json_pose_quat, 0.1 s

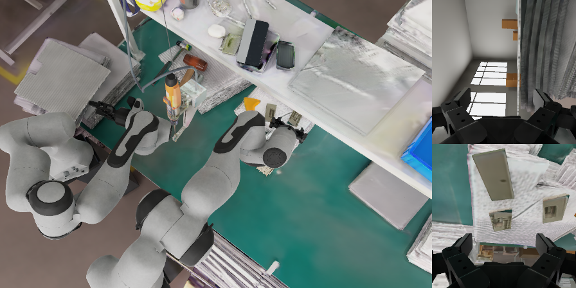R 805 -139 211, 63 29 -72, -44 90 -3, 85. L 192 360 209, -62 79 4, -2 3 -100, 85. Camera 325 -323 1369, 16 23 -96, 83 -56 0
{"right": {"position": [0.805, -0.139, 0.211], "rotation": [0.366, -0.217, 0.902, 0.074], "gripper": 0.085}, "left": {"position": [0.192, 0.360, 0.209], "rotation": [0.681, -0.655, -0.230, 0.232], "gripper": 0.085}}

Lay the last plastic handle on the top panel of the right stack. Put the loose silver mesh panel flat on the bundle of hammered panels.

{"done": true}
